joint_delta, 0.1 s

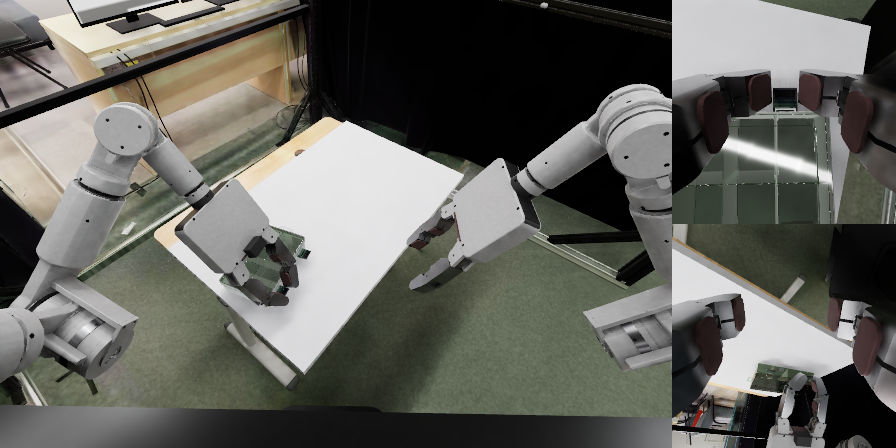R joints 147 -75 54 102 69 -111 -23, 460 -189 93, 4 42 -91, -100 9 -1, 101. L joints -123 -90 120 -101 -57 115 55, 407 108 39, -23 -50 -83, -91 42 0, 24. Torso joints 183. Base. Head 0 50. Camera 60 -1 717, 64 0 -77, 1 -100 1

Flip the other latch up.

L514517440529453484548503 B500500500 E500499
